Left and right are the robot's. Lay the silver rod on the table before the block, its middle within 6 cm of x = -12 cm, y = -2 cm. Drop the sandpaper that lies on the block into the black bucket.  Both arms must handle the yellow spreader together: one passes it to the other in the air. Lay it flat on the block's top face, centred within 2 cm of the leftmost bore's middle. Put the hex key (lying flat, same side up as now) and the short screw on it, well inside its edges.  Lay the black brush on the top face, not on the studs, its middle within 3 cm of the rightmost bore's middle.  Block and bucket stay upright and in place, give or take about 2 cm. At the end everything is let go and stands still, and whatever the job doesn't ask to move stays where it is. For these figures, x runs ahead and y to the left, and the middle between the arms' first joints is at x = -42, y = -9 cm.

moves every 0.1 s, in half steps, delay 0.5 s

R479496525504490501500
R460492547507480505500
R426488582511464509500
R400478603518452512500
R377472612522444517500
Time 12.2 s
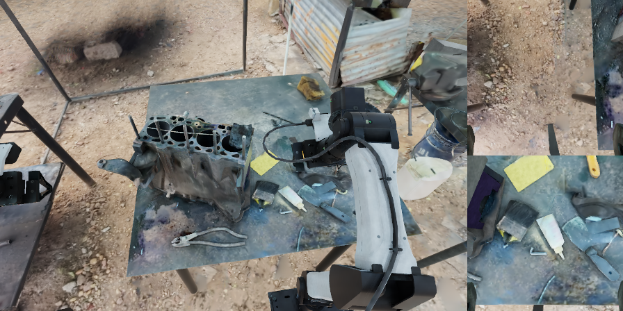C550 R553628352493589545599500516098 L377624325493587549599500514098

R369470611523440521500
R362470606525438525474
R356472601528434527474
R343474581528430529464
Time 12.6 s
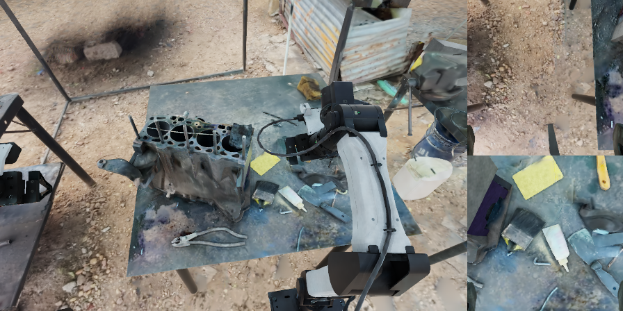C550 R547629361488588545597501525098 L377624325493587549599500514098

R333474566526426531475
R323476539528422533465
R319476521530418532476
R328480494528418531485
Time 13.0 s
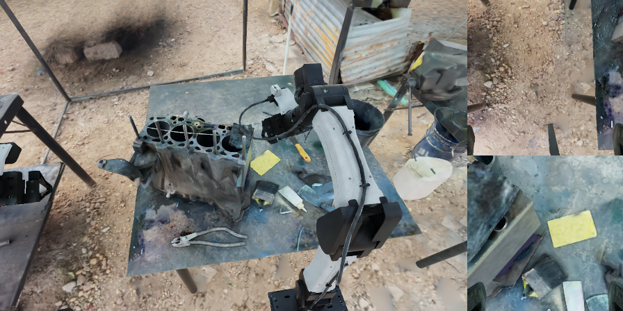C550 R528628382467582548586505551079 L377624325493587549599500514098

R336482483530420530495
R363488473526430529500
R385492468523438525500
R418498470514454518500
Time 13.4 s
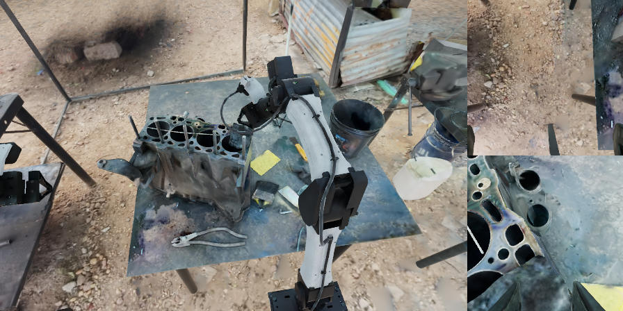C550 R503628395442570541563507577031 L377624325493587549599500514098

R438504476512468513500
R460496483509478509500
R474494485505486507500
R483496490503488506500
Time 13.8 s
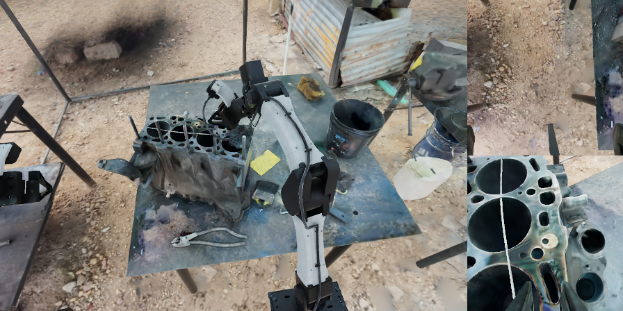C550 R479630395422558524531503595021 L377624325493587549599500514098

R485496490501490506500
R485496492501490506500
R485494492501492506500
R487494494501494504500
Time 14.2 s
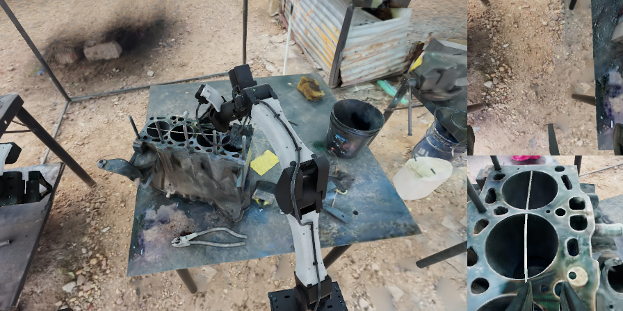C550 R471631392417554516518499598021 L377624325493587549599500514098

R489492495502496504500
R494490497
R498494500
R500496500
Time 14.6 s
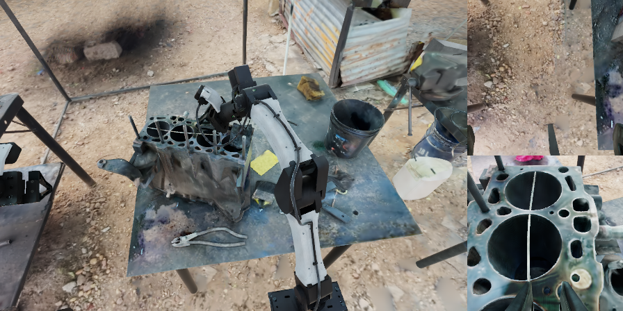C550 R470631392417554514516500599021 L377624325493587549599500514098

hold
hold
hold
hold
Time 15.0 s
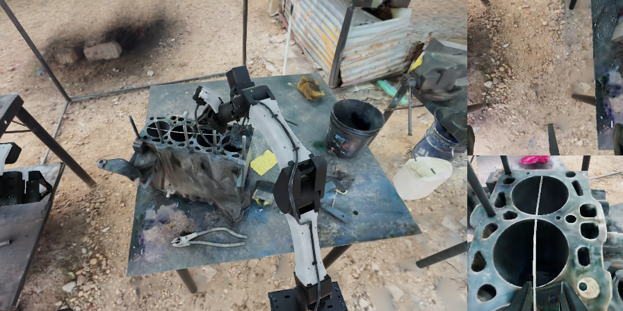C550 R469631391416552512514500599021 L377624325493587549599500514098

R491510495500498498500
R483520490500496498500
R478532489
R480544486497496494500
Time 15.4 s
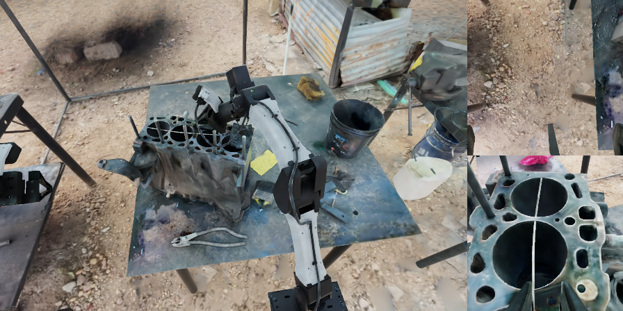C550 R468631391415552512514499599021 L377624325493587549599500514098

R488534487495498495500
R495520493
R499512496
R504508498
R508508497497502494500
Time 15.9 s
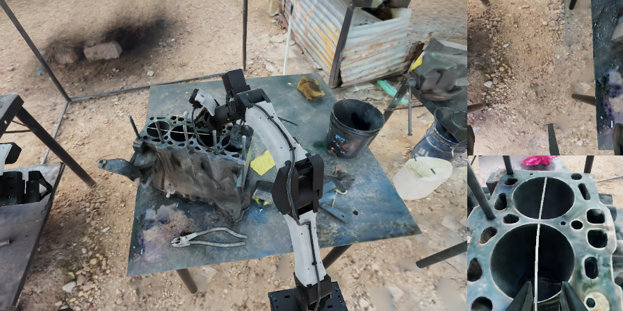C550 R465635390415552510511499599021 L377624325493587549599500514098

R508508497497502494500
R506506497499502494495
R506506497499504494495
R506506499499504494495
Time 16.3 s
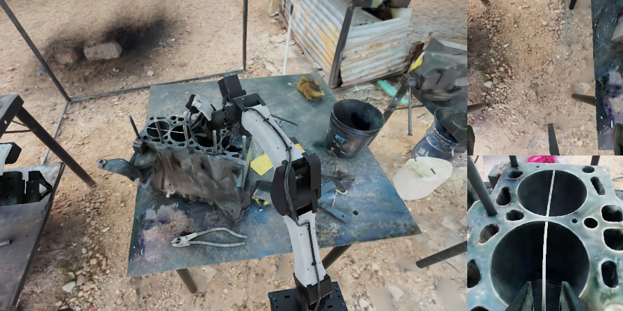C550 R463637389415552508509499600021 L377624325493587549599500514098

R506506499497504494495
R506506501499504496495
R504504503500502498495
R504504501500502498495
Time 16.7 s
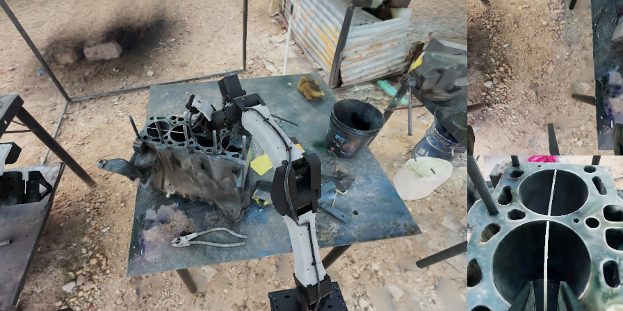C550 R463637389415552508509499600017 L377624325493587549599500514098

R502504504500502498495
R503504506
R503504506
R503504506
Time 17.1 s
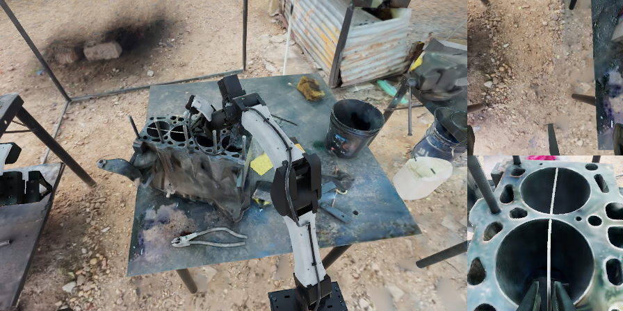C550 R463637388415553508509500600010 L377624325493587549599500514098

R502504504
R509490509
R516478512500504500500
R514462516
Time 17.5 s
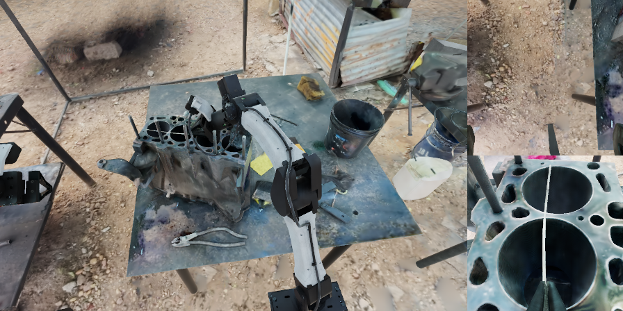C550 R463637388416553508509500600002 L377624325493587549599500514098

R511454521505502507500
R505460520507500509500
R500474512503498510500
R497488506501496508500
R497492506499496508500
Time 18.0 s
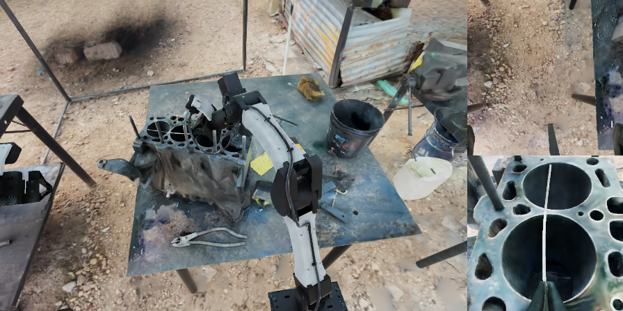C550 R465636387418556509511501599002 L377624325493587549599500514098

R497492504499496508500
R497492504499496508500
R496492502499494508500
R494488501501494508500
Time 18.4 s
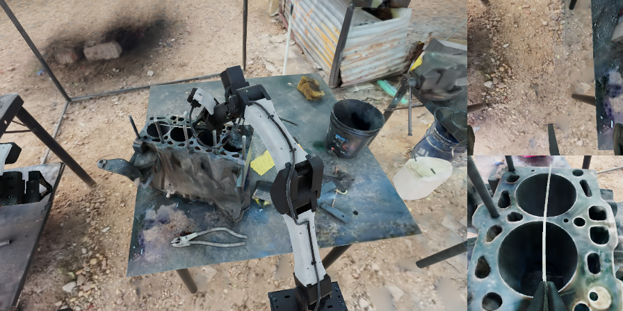C550 R466632389418556512513498599002 L377624325493587549599500514098

R496490497501496506500
R495492495
R498494496
R499498496
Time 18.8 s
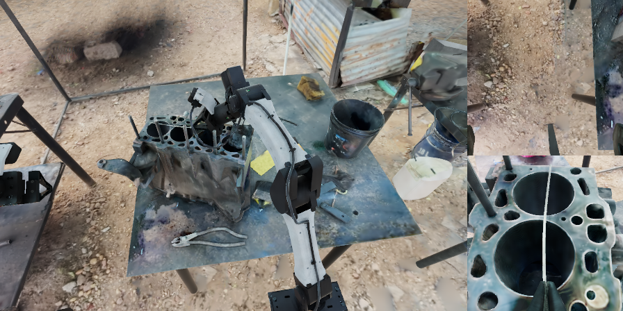C550 R466632390418555512513499599002 L377624325493587549599500514098

hold
hold
hold
hold
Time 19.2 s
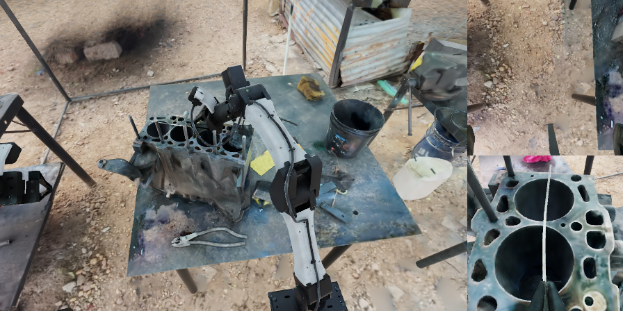C550 R466631390416553510512499599002 L377624325493587549599500514098

hold
R502496498
R502494498
R500492498
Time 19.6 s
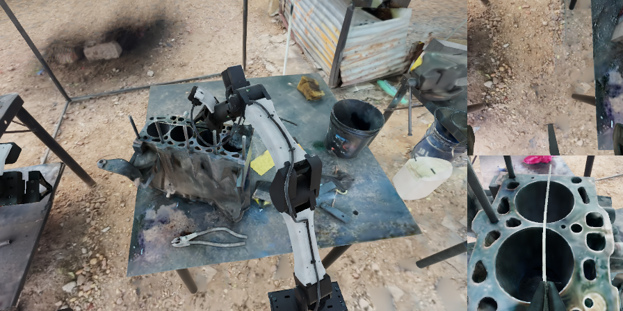C550 R466631390416553510511499599002 L377624325493587549599500514098

R500492498
R511448505511504509500
R521402509521508520500
R543364507520512532500
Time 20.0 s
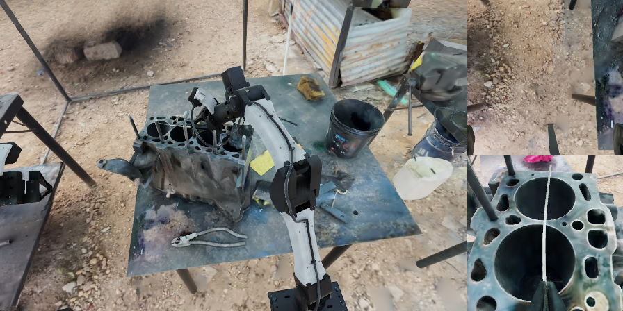C550 R466632390416553510511500599002 L377624325493587549599500514098

R562348498513514539500
R559370476498510534500
R547402460487506528500
R522430433478500521500
R505442413476498517500
R493452382475498513500
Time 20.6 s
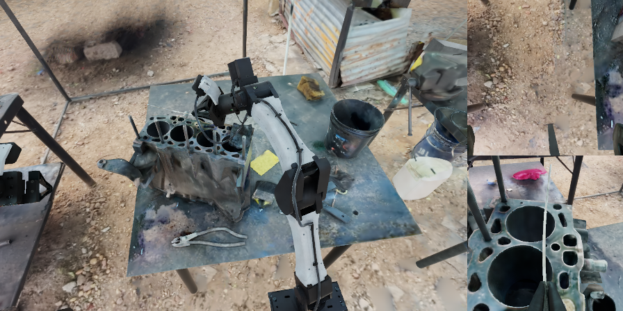C550 R469618393411541520517488598002 L377624325493587549599500514098

R486458361477498509500
R475484352478496505500
R473506366480500501500
R467554401479502495500
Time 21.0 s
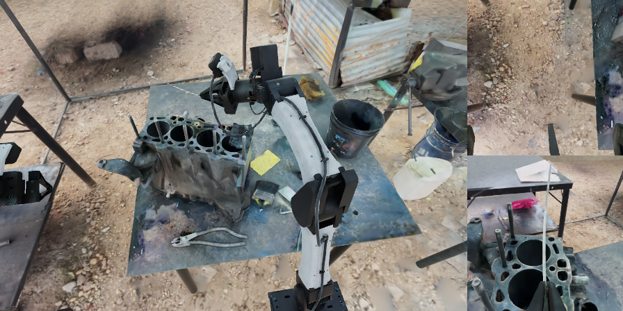C550 R477600387407528524522491597002 L377624325493587549599500514098

R461588430481502490500
R450634454480500486500
R441660465482498482500
R441670467485498480500
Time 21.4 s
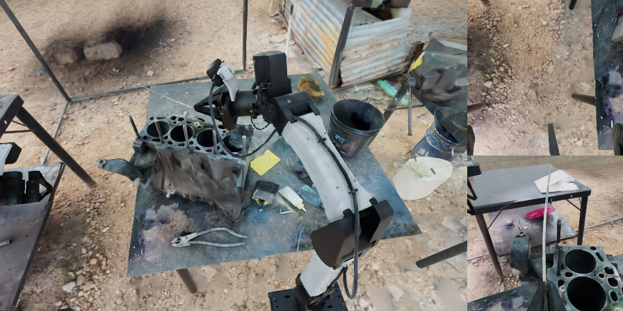C550 R475593362405524518518500598002 L377624325493587549599500514098

R447664466492496481500
R453654466498496482500
R455652465500496482500
R457658475504498481500
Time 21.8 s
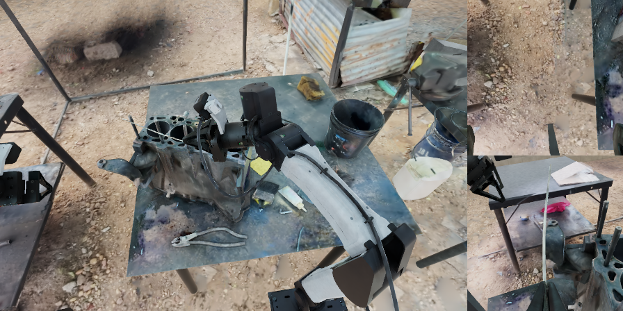C550 R468606347404527511513506599002 L377624325493587549599500514098

R458672487505502479500
R465686509505508475500
R471688522507512473500
R478680535507514475500
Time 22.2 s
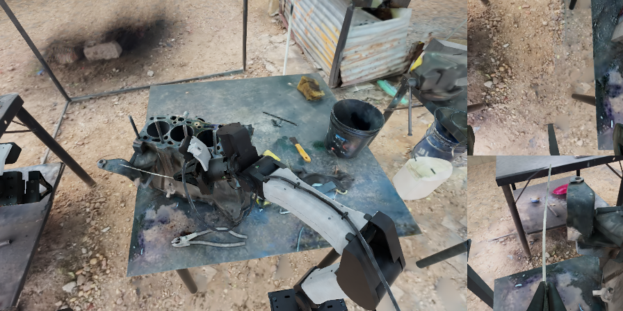C550 R460631339406534504508509599002 L377624325493587549599500514098

R483676538509516475500
R490660534507516477500
R495646527503514477500
R496620517501510480500
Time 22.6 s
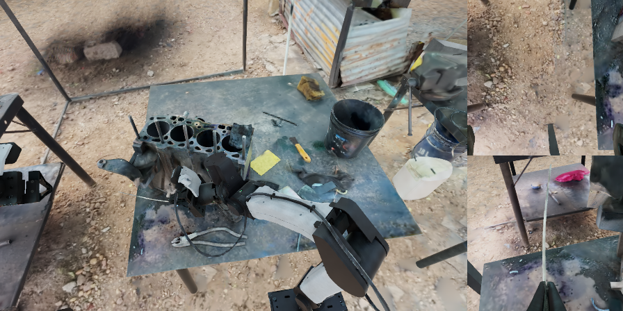C550 R453655336408539504506505600002 L377624325493587549599500514098

R495602509500508484500
R494580503500504488500
R496572499498504488500
R498554496498502488500
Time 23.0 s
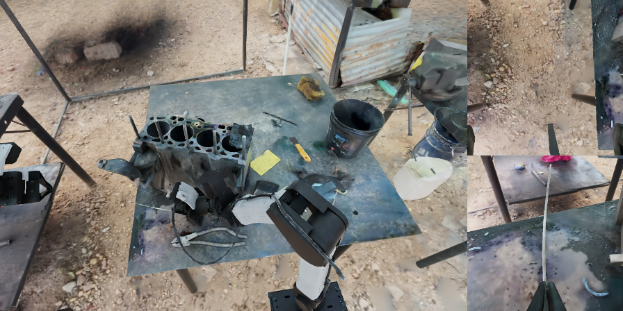C550 R450679341412546511513500599002 L377624325493587549599500514098

R499542496499502490500
R499532496499502492500
R500532498499502492500
R500532498499502492519
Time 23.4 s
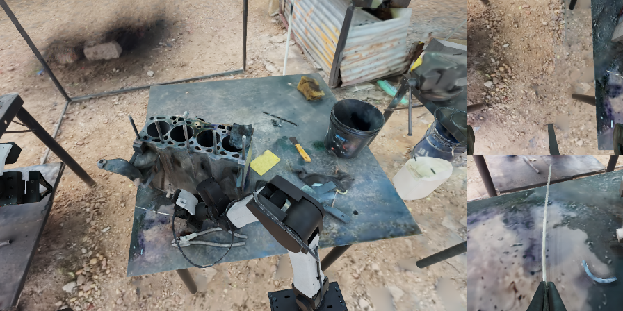C550 R449691343414550514516499599002 L377624325493587549599500514098

R499532496499502492519
R500524498499502494511
R498512500
R498504502
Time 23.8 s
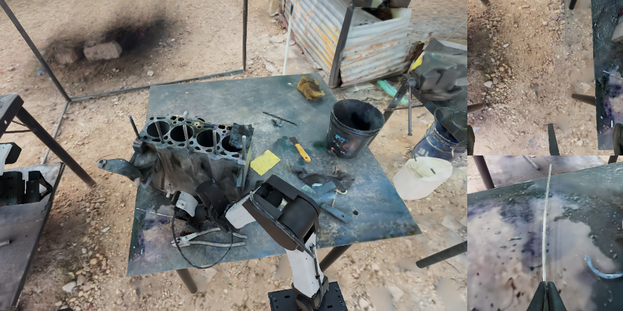C550 R449693343415551514516499599002 L377624325493587549599500514098

hold
hold
hold
hold
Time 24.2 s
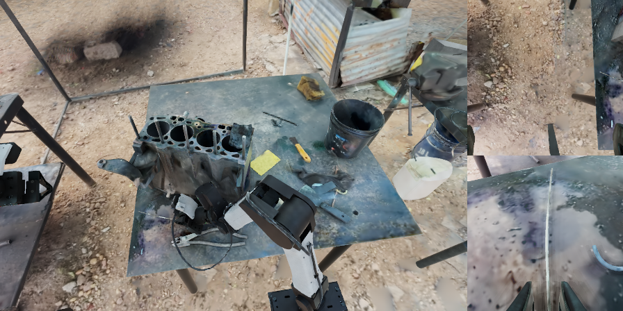C550 R449697343417554514517500599020 L377624325493587549599500514098

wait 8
R497462504505498505500
R495426507507500509500
R505400509505506505500
R512376515503512506500
R535354520496530502507
R559350521490544497507
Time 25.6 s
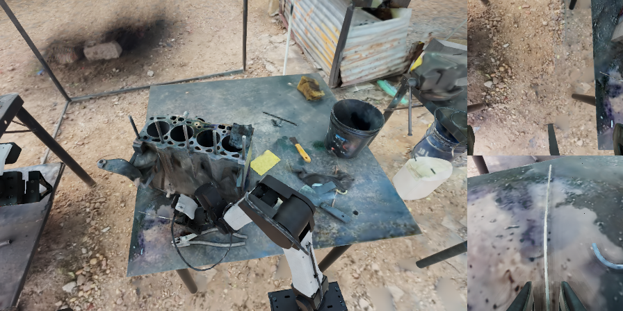C550 R449697343417554515517499598020 L377624325493587549599500514098

R581342518485558496517
R589340521486564498514
R595346520488568498520
R599356520488570498514
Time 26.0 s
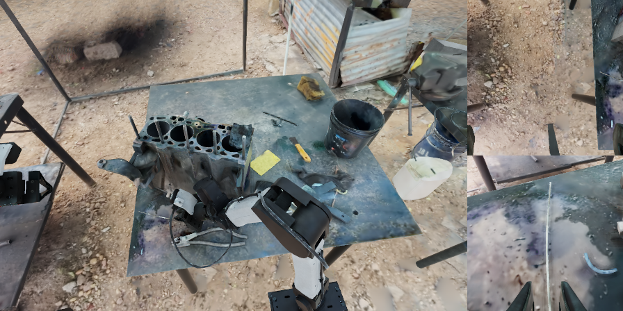C550 R451687342419557516519500598022 L377624325493587549599500514098

R602370525490572497521
R603380529489572495515
R607386535491574495520
R612386542494578497513
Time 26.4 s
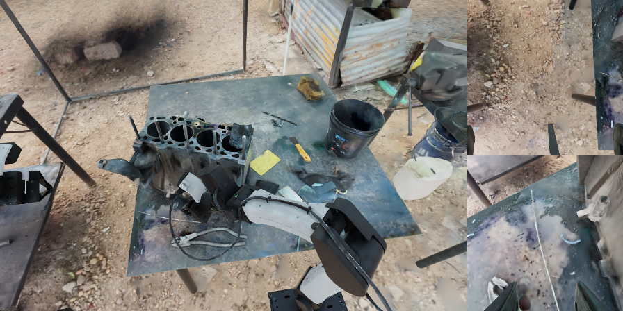C550 R464666341430566527541507591043 L377624325493587549599500514098

R620382557496582502510
R621378565501584506500
R608388585503582510500
R593404597503578510500
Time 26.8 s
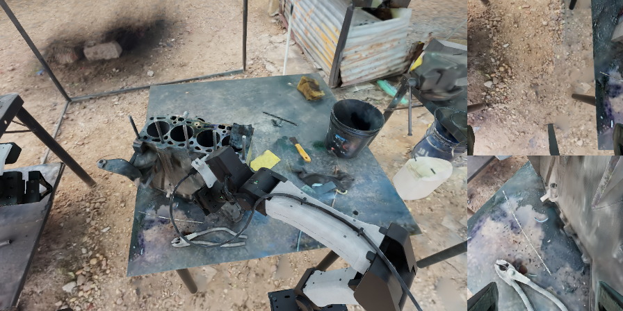C550 R479647341446575539567509574071 L377624325493587549599500514098

R577424617504570512500
R567436627505564511500
R552464626505554507500
R540488622502546504500
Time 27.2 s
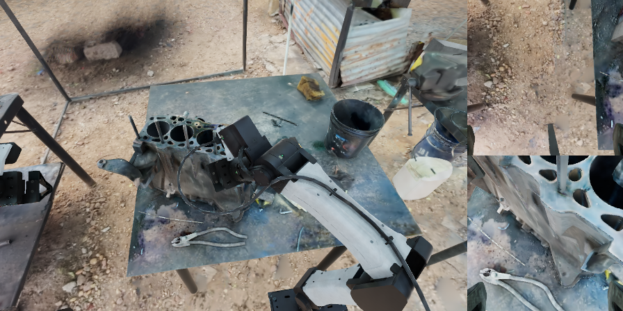C550 R497628348466577553589509544084 L377624325493587549599500514098

R529520613498540496500
R522540606497534490500
R515552583492528487500
R516554562492524487500
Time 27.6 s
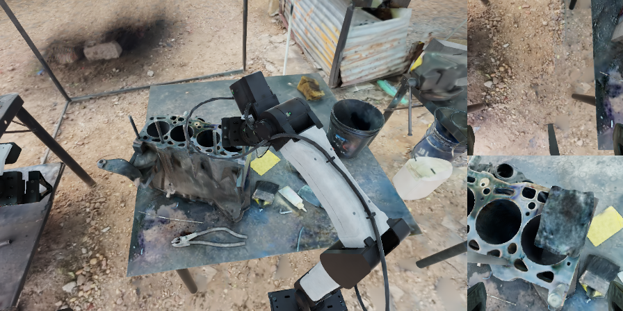C550 R506615368481574564598513513084 L377624325493587549599500514098

R516542532493522489500
R518534512491518491500
R520514501496516497500
R518502502500514498500
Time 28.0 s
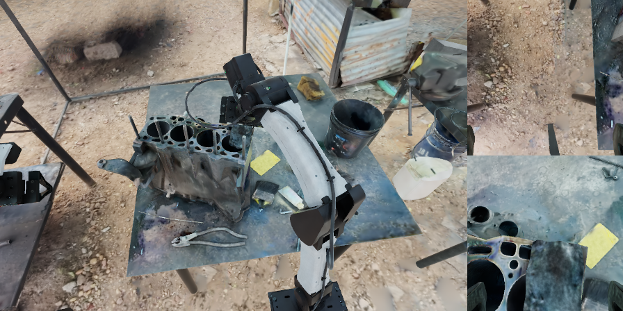C550 R506619387493576565599511497084 L377624325493587549599500514098

R518496502502512500500
R518496502502510500500
R516498500500508498500
R516498500500508498500
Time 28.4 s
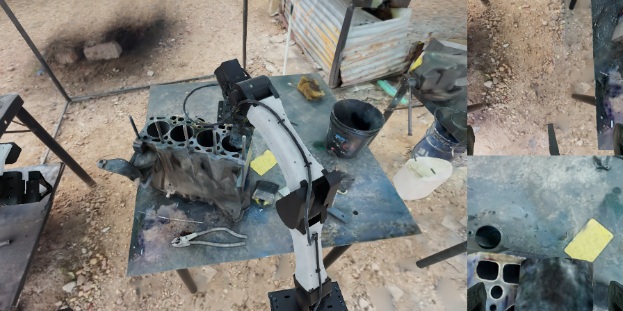C550 R506628392502580560600504491084 L377624325493587549599500514098

R514498502502508500500
R510500503
R506502501
R506504497
